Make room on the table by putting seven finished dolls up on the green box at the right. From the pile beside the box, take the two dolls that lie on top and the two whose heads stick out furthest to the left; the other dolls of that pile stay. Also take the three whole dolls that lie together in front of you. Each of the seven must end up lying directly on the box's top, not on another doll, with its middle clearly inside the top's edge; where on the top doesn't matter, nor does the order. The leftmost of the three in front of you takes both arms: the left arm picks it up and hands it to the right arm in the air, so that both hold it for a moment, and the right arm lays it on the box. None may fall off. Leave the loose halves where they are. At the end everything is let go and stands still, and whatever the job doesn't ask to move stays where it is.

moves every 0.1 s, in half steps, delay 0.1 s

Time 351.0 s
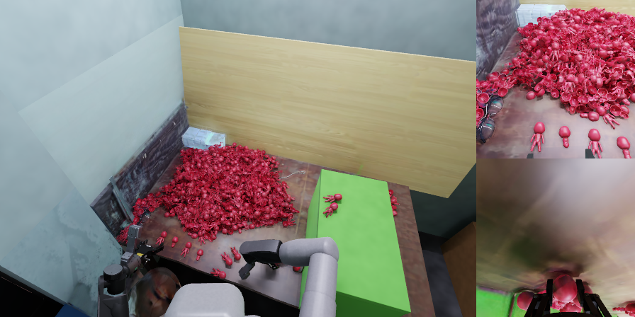C545 R546805371550584521461501592029e567694333 L403765377518560578597500477071e409753251

R481464496
R481444508502496500490
R489434518502492500490
R508420543502488500490
R527412564502484500490
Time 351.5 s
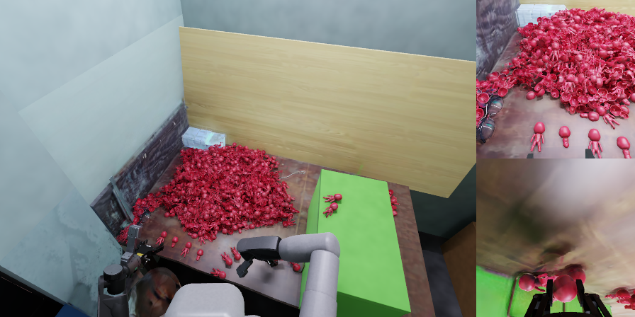C545 R543794372550584522457502590029e567687334 L403765377518560578597500477071e409753251

R537406574502484500490e525420483
R537406574502484500490e524424479
R537402578504484501490
R539404576504484501490
R541404574504484499490
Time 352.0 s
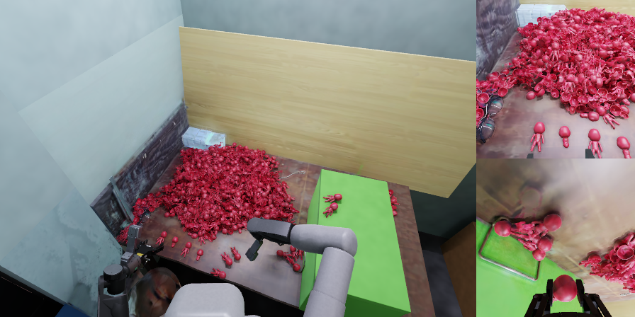C545 R551773388545585529443502582029e573671330 L403765377518560578597500477071e409753251

R539404574504484499490
R539404574504486499490
R539404574504486499490
R539404574504484499490
R537404574504484501490
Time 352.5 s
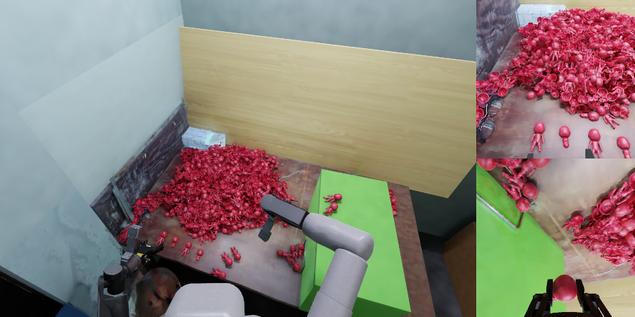C545 R559752405540584536431503572029e577662324 L403765377518560578597500477071e409753251

R541404574504484501490
R546406571504484501490
R555408565504486501490
R562410559502486500490
R571412553502490500490
